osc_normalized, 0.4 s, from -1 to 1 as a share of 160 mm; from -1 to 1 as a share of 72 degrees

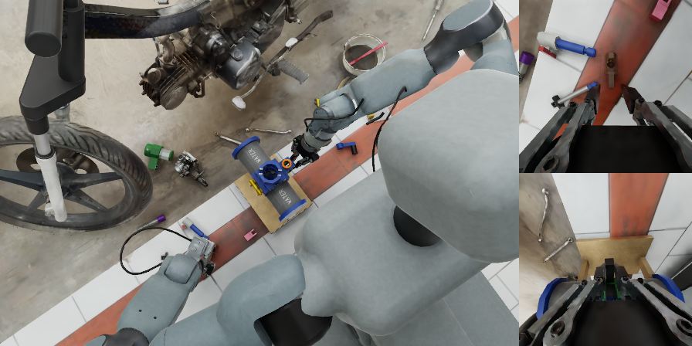R 289 -45 115, -4 41 -91, -100 -5 2, 16. L 190 342 48, 9 -15 -99, -84 -54 1, 37. Camera 48 229 1376, 21 -13 -97, -53 -84 0

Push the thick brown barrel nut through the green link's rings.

[0.000, 0.000, 0.000, 0.000, 0.000, 0.000, 1.00, 0.005, -0.008, -0.084, 0.003, -0.005, 0.001, 0.37]
